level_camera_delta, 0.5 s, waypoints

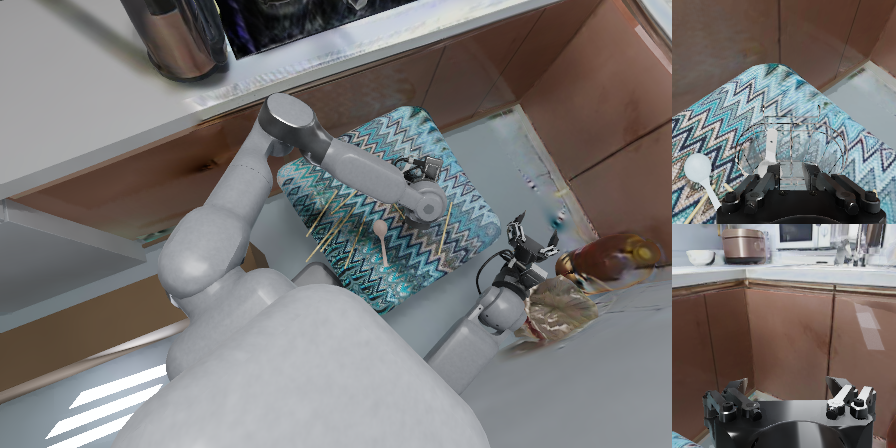R 540 874 247, 57 27 77, 80 0 -59, 88. L 248 967 422, 17 80 58, 96 0 -27, 23. Camera 1148, 0 96 26, 100 0 0

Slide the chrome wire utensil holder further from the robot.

L511541529498501501499
